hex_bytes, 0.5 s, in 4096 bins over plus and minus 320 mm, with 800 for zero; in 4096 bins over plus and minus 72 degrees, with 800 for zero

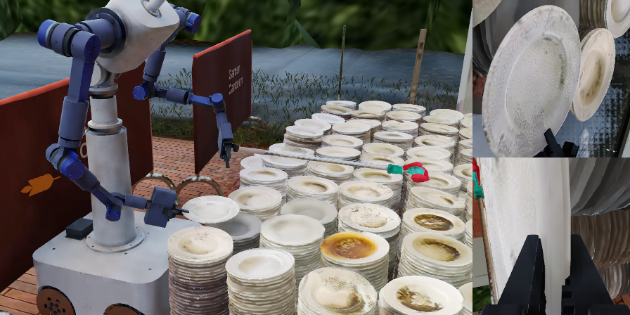R -203 905 1839, 90 35 26, -34 94 -9, 4. L -34 764 2056, 14 59 -80, 10 -81 -58, 64. Camera 1411, 0 34 94, 100 0 0

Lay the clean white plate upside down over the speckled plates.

80F6F378787980B619FFF80080080080080080039A
